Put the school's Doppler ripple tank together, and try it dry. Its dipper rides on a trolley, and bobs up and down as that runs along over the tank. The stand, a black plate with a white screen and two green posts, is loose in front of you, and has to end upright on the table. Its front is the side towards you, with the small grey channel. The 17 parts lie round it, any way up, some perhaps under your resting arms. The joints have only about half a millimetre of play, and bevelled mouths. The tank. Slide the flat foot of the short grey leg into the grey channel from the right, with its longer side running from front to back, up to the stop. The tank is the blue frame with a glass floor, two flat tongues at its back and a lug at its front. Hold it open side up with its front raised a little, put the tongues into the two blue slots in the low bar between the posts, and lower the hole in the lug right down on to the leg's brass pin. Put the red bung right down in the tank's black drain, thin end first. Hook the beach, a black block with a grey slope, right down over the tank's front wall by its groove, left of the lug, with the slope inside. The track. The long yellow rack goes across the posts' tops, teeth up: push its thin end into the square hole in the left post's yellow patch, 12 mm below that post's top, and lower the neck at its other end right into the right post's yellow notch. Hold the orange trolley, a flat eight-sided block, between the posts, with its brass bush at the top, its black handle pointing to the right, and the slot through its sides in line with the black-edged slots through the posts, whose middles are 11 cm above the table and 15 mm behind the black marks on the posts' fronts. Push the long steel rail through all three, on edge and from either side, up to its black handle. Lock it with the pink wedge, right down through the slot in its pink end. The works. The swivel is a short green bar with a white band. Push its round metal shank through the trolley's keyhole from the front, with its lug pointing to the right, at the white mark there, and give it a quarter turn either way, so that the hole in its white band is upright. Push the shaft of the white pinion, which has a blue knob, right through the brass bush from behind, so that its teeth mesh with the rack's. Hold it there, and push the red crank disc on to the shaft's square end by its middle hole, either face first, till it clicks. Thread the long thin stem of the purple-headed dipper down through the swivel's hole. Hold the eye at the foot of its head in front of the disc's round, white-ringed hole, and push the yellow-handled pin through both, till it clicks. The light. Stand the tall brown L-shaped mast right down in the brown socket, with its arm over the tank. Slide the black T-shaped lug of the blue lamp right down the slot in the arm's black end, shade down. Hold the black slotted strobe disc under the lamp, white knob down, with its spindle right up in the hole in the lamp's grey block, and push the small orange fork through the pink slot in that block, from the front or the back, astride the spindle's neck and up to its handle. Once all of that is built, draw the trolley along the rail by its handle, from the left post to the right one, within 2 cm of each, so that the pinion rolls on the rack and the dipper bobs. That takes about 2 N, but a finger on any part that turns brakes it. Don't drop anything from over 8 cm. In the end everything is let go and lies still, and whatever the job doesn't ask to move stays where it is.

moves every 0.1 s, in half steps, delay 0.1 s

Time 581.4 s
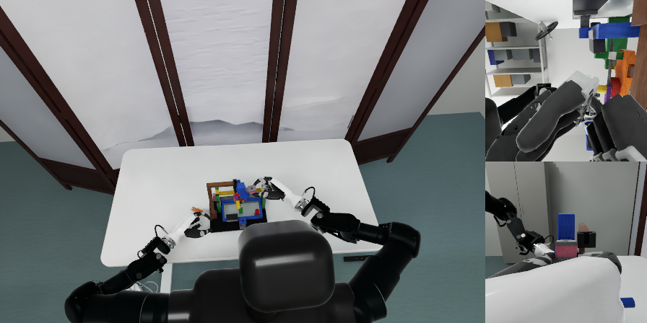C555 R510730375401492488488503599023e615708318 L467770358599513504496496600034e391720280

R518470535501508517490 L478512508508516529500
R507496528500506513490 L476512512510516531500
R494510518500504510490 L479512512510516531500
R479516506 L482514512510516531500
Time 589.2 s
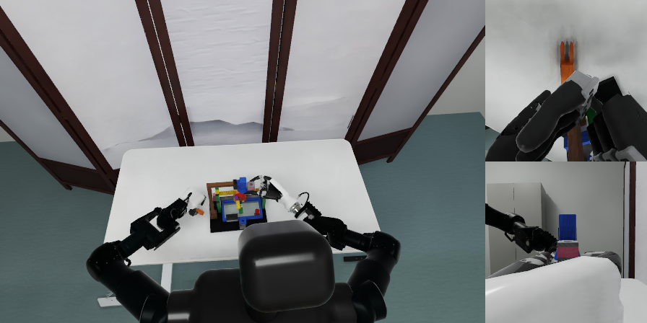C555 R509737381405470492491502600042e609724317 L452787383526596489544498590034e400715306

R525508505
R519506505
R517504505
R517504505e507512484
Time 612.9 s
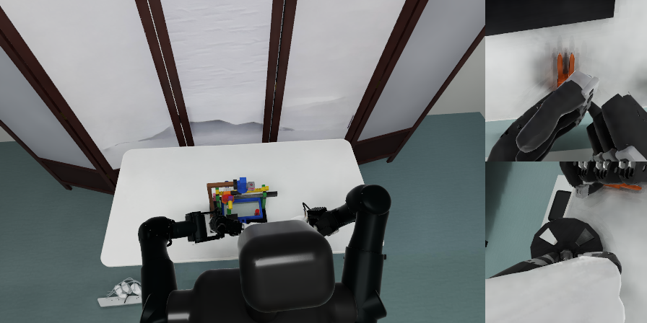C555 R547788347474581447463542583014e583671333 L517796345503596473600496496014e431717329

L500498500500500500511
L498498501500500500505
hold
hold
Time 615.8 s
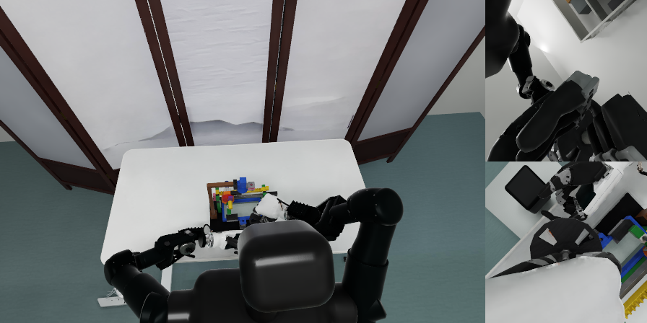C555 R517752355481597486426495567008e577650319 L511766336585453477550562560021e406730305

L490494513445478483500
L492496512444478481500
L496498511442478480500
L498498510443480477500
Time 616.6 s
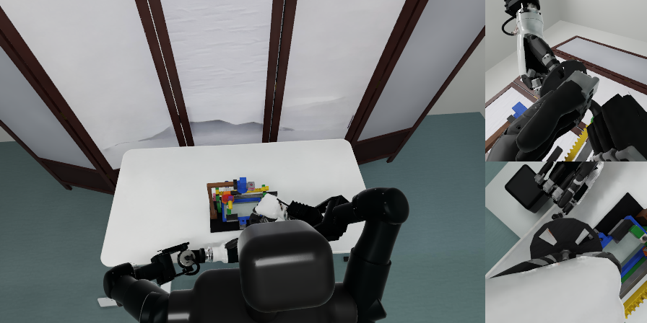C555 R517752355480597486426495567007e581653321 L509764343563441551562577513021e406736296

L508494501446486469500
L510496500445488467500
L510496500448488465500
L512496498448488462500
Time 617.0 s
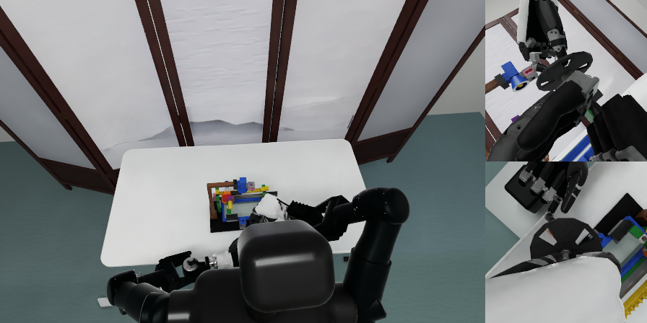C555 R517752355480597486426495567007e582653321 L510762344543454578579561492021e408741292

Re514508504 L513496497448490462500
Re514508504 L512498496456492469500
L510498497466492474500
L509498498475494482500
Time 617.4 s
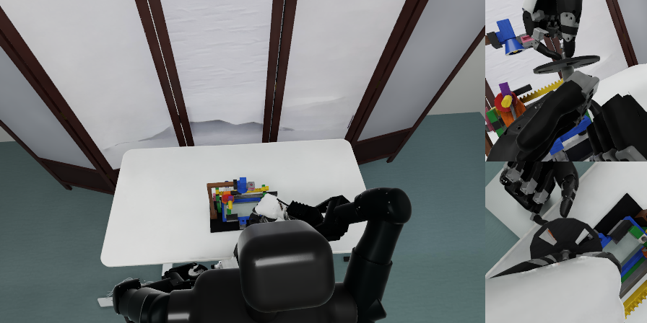C555 R517752355480597486426495567007e583654321 L511762344527475593592535483021e411746287

L507498496483498485500
L504498499491498492500
hold
hold
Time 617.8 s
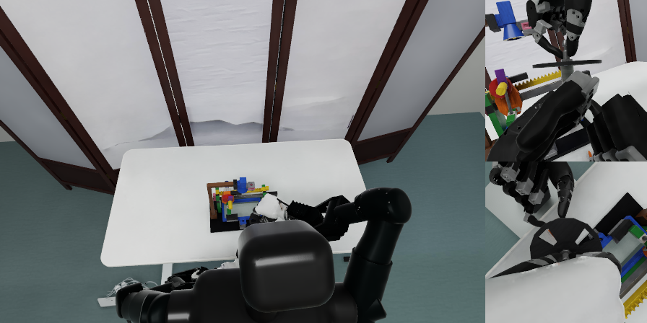C555 R517752355480597486426495567007e583654321 L512762344523483596595526481021e413748285

hold
hold
L504496515500500500510
L508494529500500500510
L506496523503500500506
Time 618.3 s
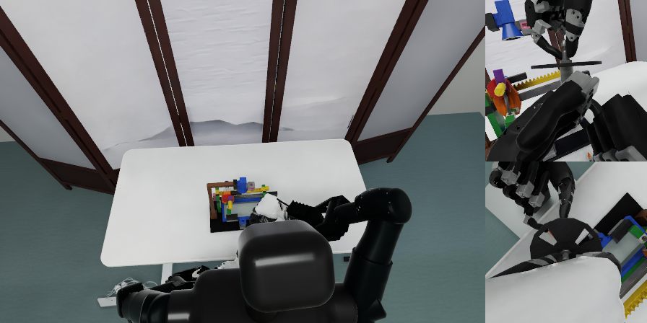C555 R517752355480597486426495567007e583654321 L513762346523484596595525481026e414748286

L507496518
L506496521
L506494523
L504496515
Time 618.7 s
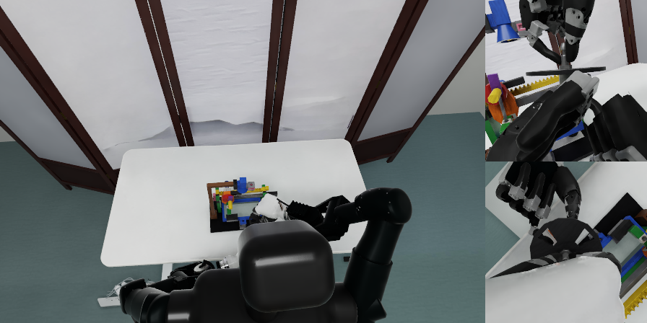C555 R517752355480597486426495567007e583654321 L514761350523483596595526482027e415749288

L504498512
L503498513
L502498512
L502498512
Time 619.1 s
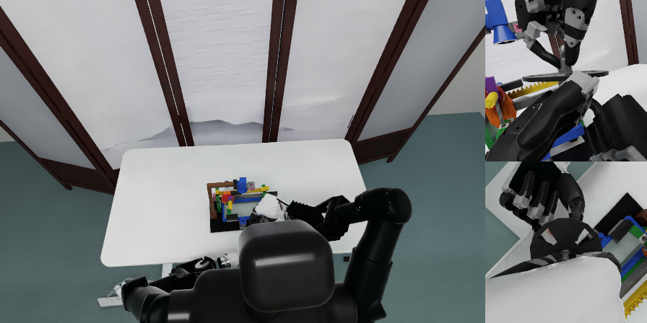C555 R517752355480597486426495567007e583654321 L515760353523483596595526482027e416749290

L503498513
L503498510
L502500506
hold
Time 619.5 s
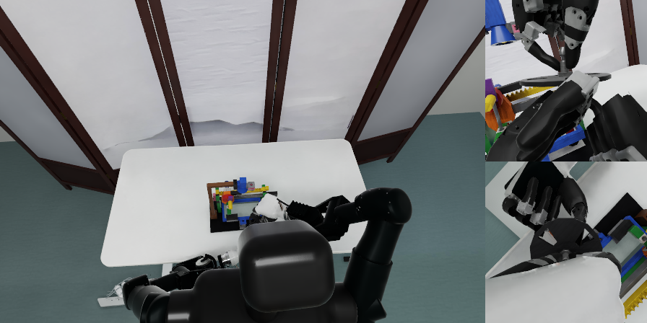C555 R517752355480597486426495567007e583654321 L515760354523483596595526482027e417749291

hold
hold
hold
L498500501500500500470
L500500500500500500470
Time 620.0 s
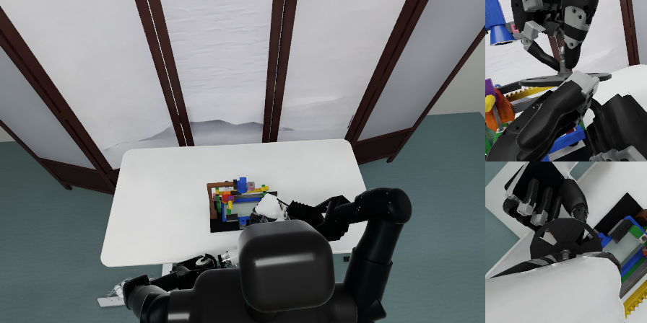C555 R517752355480597486426495567007e583654321 L515760355523483596595526482022e417749291

L500500500500500500489
L500500500500500500489
L500500500500500500489
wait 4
R500500500500500500519
R500500500500500500519
R500500500500500500509
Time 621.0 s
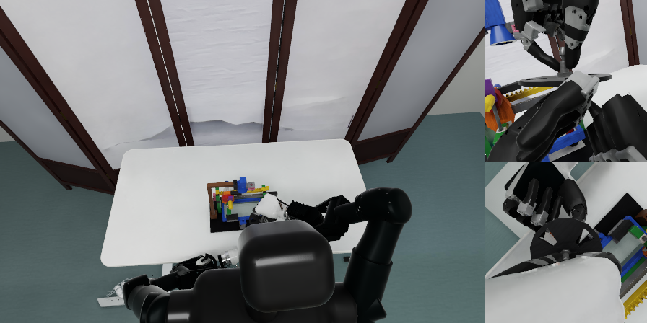C555 R517752355480597486426495567011e583654321 L515760355523483596595526481015e417749291

hold
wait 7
R504484502500500500512
R507468505500500500512
R506454508503498500507
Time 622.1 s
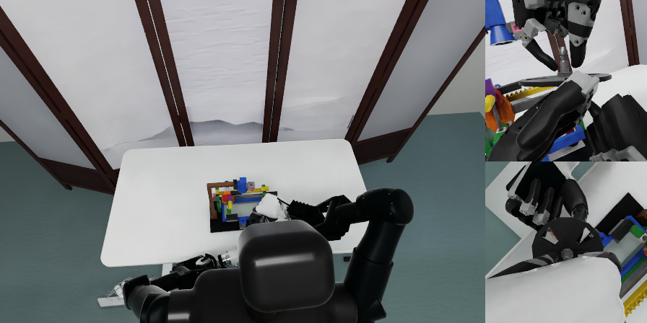C555 R518751355481597485426496567022e585653320 L515760355523483596595526481015e417749291

R506450508
R519456505507492499500 L478496502503494497490
R530466499510486497500 L455492505506488495490
R534486491512486496500 L437494505506482495490
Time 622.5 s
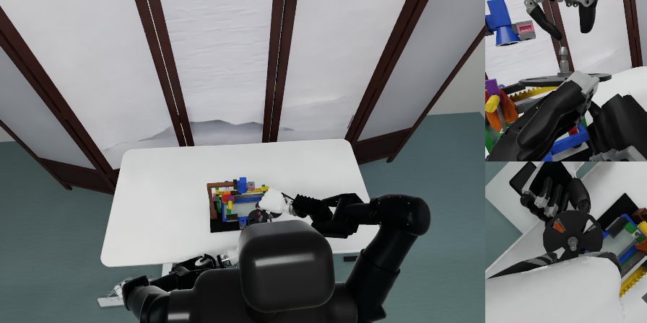C555 R521743355483598487423495563024e590649314 L513759355520481596596524485015e416749290

R530500489512486496500 L431492504506480495490
R524506488507488496500 L443494503506484495490
R515516490507488496500e515510503 L440494502507482496490
R508526491507486496500e507516515 L431494504507480496490
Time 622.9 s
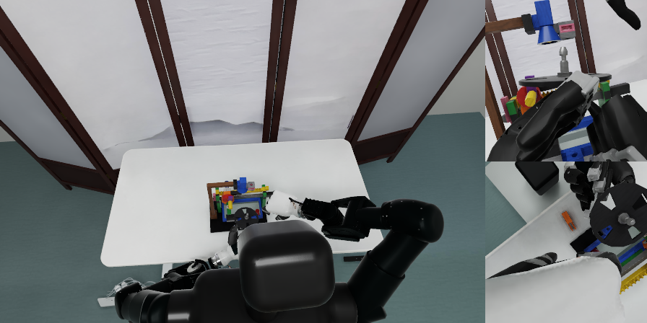C555 R527743354487599494416493554024e594649311 L500757357507475597598521499015e413748284

R507532487505488496500 L436494503506482495490
R504544492506488495500 L436494503506482495490
R497556497509484492500 L431494504508480494490e486490486
R499548498505488493500 L450500502505486496490e488490494
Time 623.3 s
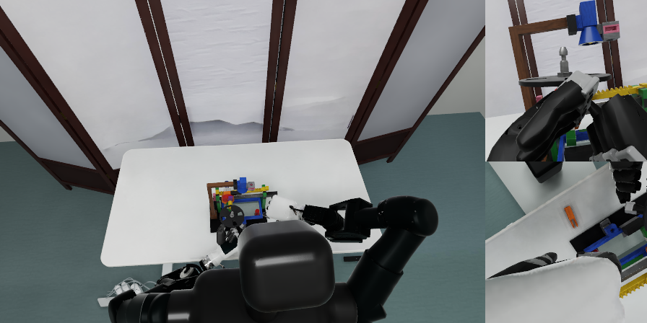C555 R528749353491600500411491545024e594652315 L487754358492469595598516513015e410747279

R496554495505488493500e490538542 L466500502504490499490
R493566498509482492500e489552550 L461496503504488499490
R491578489508482491500 L467498504503490497490
R485576484509482492500 L477500501
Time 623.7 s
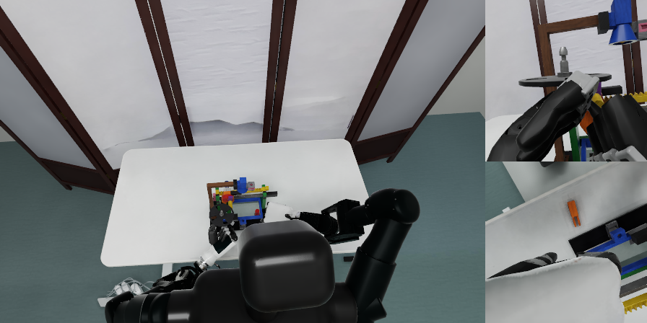C555 R527760354495600507406493534024e590660324 L478754359483466593597513522015e408746278

R480572475509480492500e480564545 L489500499
R481570474508480491500e488568539 L494500499
R484564474506482492500
R483552475508484494500
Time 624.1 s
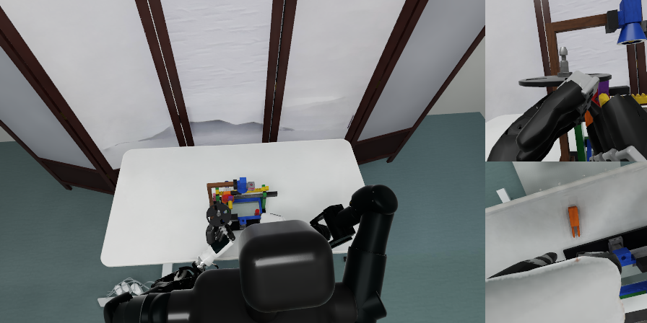C555 R523774351499599516402496520024e586671332 L477754359482466592596513523015e408745277

R485538479506486495500
R488532482503488495500e509540511
R491528486503492495500e521540506
R500526490502496496500
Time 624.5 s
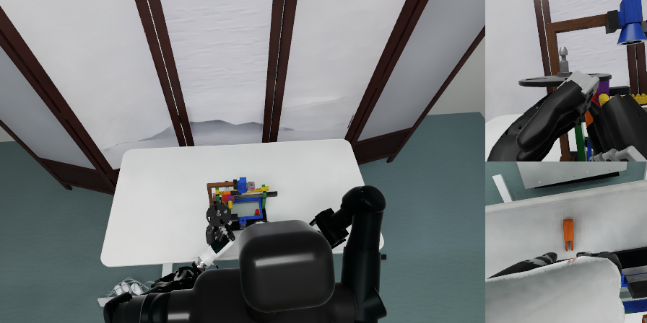C555 R519781348501598522400499510024e583679336 L476754359482466592596513523015e408745277

R495518491502496499500 Le497496513
R492514491502494499500e514526501 Le497496513
R496508493e524524498
R505510496500500497500
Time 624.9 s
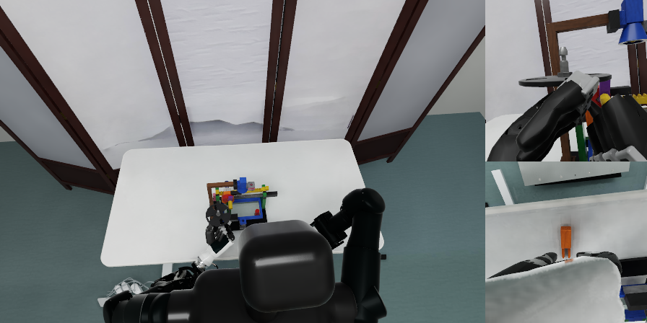C555 R518784346501597523400500506024e585684336 L476753359482466592596513524015e407745278

R499510496502498499500
R494512492503496500500e510524500
R494512492e514524499
R502510496
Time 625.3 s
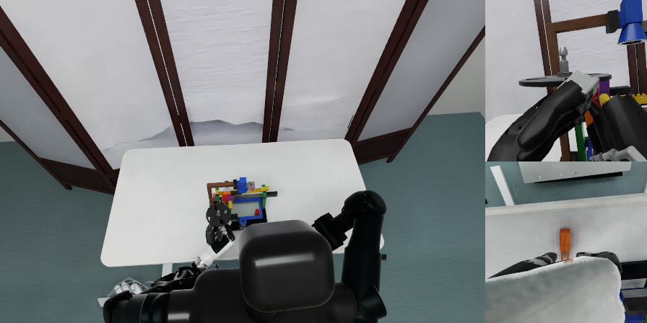C555 R517785346501597525400500504024e587688336 L476754359482466592596513523015e407745278

hold
hold
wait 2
R500514500
R500528503
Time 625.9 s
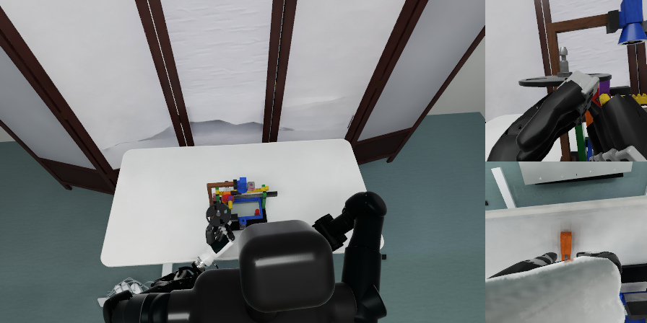C555 R518786346502597525400500505024e588690336 L476753359482466592596513523015e407745278

R499524498
R500522497499502498500e509528498
R499522498e513532497
R504524499
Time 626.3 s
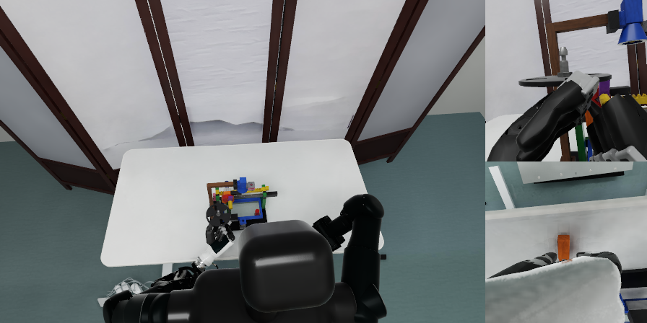C555 R517791346502597525400501505024e588694337 L476753359482466592596513523015e407745278

R502516499
R499512498
R499514498
R499512498
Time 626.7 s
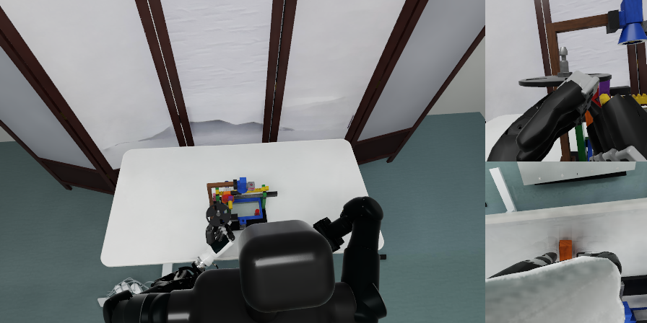C555 R518794347502597525400501506024e589698336 L476753359482466592596513523015e407745278

R500512497
R499512498e507516496
R499510498e507516496
R503506497
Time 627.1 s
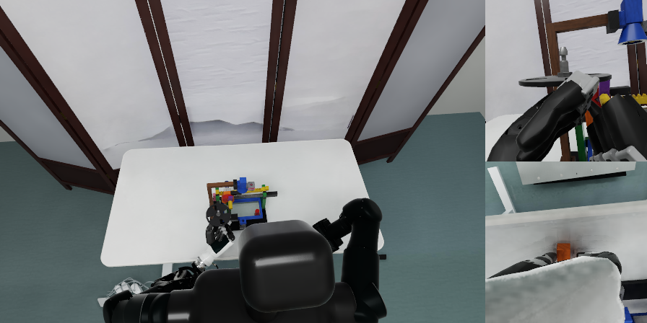C555 R517796347502597525400501505024e589700336 L476753359482466592596513523015e407745278

hold
hold
hold
R500500500500500500472
R500500500500500500472
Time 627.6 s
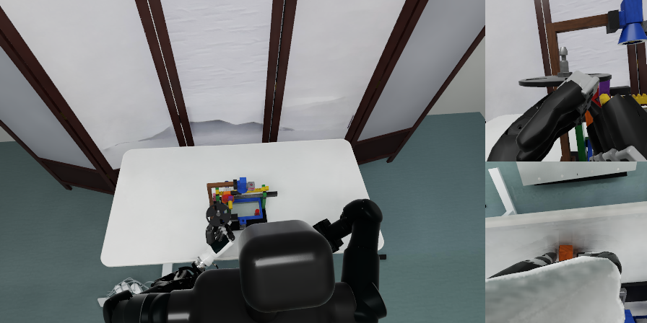C555 R517796347502597525400501506019e590700336 L476753359482466592596513523015e407745278

R500500500500500500489
R500500500500500500489
R500500500500500500489
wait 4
R499478496
R499456493
R496436501501498502490
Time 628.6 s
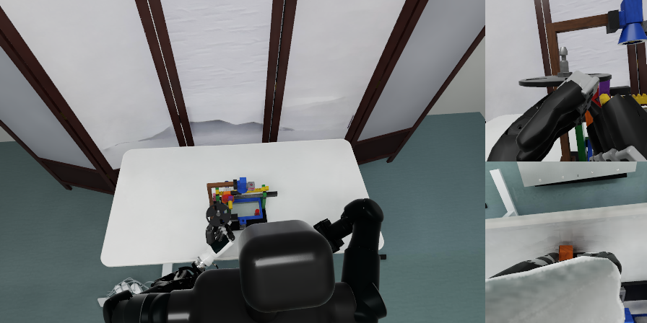C555 R517794345503597524400501506015e590698336 L476753359482466592596513523015e407745278

R495428509501496502490
R496438514503496503490
R495438519503496503490e523458487
R491432520503496503490
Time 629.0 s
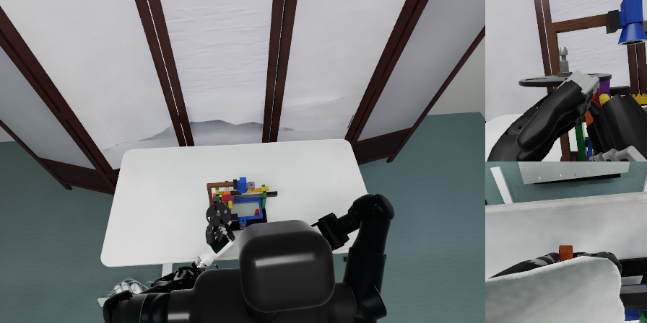C555 R516781346500597524400500503015e593689334 L476753359482466592596513523015e407745278

R493438523503496503490
R493438523
R492432525503496503490
R491436523504494505490
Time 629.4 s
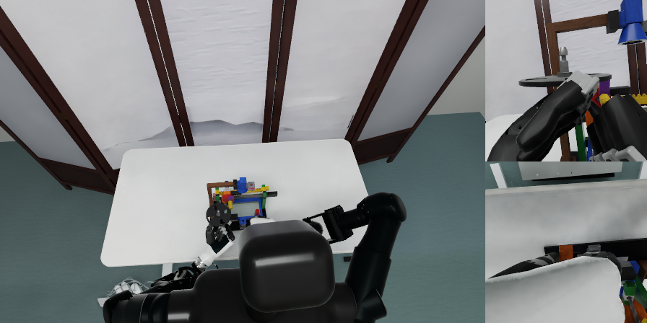C555 R515769350498597524400498500015e597680331 L476753359482466592596513523015e407745278

R492436525504496505490
R492432528503496503490
R492436525
R492436525504496502490 L513492484
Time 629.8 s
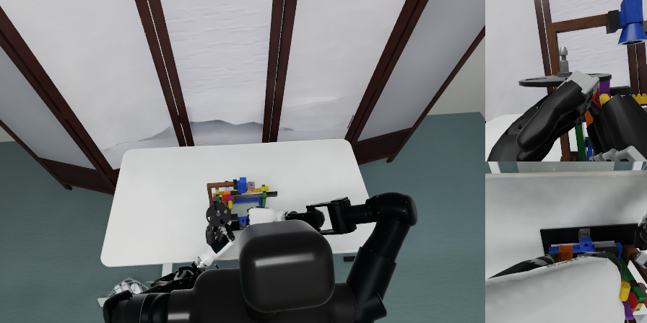C555 R513756353495597524400496496015e599673327 L476753359482466592596513523015e407745278

R492432525504496505490 L524484470
R492436525504496505490e513484484 L525484467
R492438525 L530490480
R493440523501498502490 L541492490
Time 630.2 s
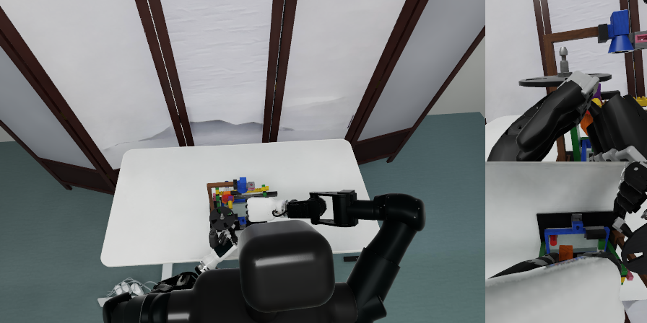C555 R511744357492597524400494493015e601668324 L481751354482466592596513524015e408745277

R492448519 L554494510502500496490
R494462515503498503490 L561498528
R498480510 L562504538
R499492506 L560504542
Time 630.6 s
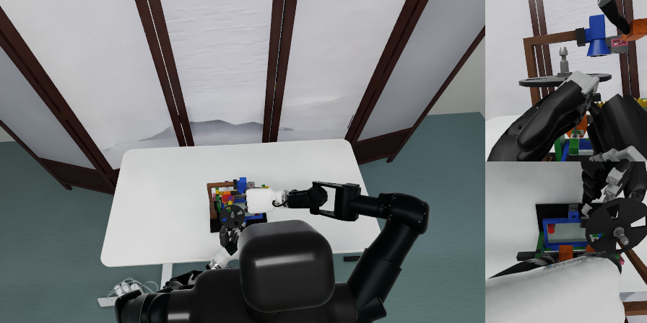C555 R510735360490596525401492491015e601666322 L491751357481466592596512524015e415750281

L554508547
L546510553502498499490
L537512558
L530510553
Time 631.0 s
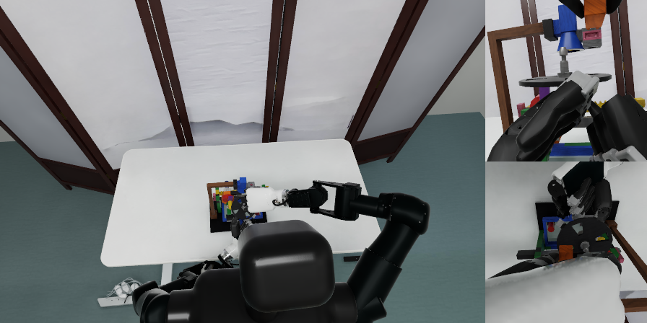C555 R510735360490596525401492491015e601665322 L500754367481466592596512525015e425754288

L520506538
L515504531
L511506530
L511504527502500499490
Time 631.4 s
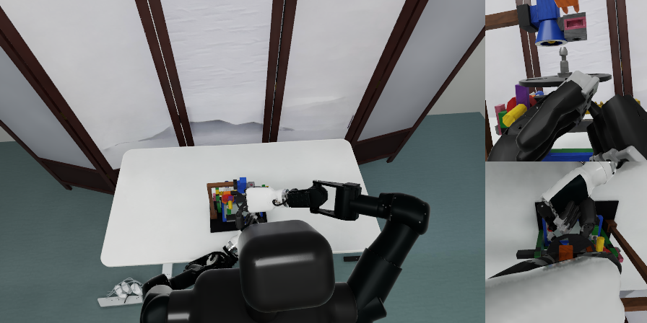C555 R510735361490596525401492491015e601665322 L504756375480465592596512525015e431755293

L511502522
L509502514e509494521
L505496509e502492522
L505490509
